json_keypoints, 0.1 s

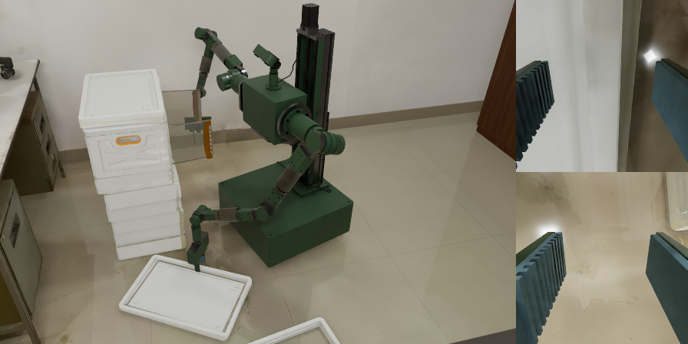R 187 -615 300, 17 31 -94, 92 -39 4, 45. L 521 53 50, -1 0 -100, -75 -66 0, 55. Base. Head -9 49. Camera 1103 1531 1666, -43 -70 -56, -85 52 0
{"right": {"points": [167.2, -651.4, 412.5, 157.7, -602.0, 298.9, 217.2, -627.6, 301.2]}, "left": {"points": [522.0, 52.6, 169.6, 492.8, 27.8, 49.8, 549.7, 77.3, 49.4]}, "base": [0.0, 0.0, 0.000], "head": [-0.149, 0.852]}

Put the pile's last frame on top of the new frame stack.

{"right": {"points": [167.1, -651.6, 412.5, 158.3, -602.4, 298.9, 216.6, -627.3, 301.3]}, "left": {"points": [521.8, 52.0, 157.2, 508.2, 40.2, 37.2, 534.7, 63.1, 37.1]}}
